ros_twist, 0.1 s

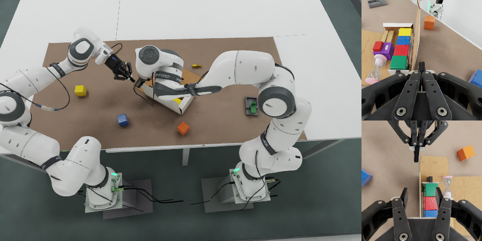R 416 142 243, 38 23 -90, 79 -58 19, 50. L 469 214 166, -48 -67 -56, -82 58 0, 1. Camera -234 -6 1111, 43 -3 -90, -5 -100 1

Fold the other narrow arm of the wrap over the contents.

right_twist: {linear: {x: 0.000, y: 0.000, z: 0.000}, angular: {x: 0.00, y: 0.00, z: 0.00}}
right_gripper: {position: 0.050}
left_twist: {linear: {x: 0.214, y: 0.029, z: -0.136}, angular: {x: 0.24, y: -0.20, z: -0.04}}
left_gripper: {position: 0.000}
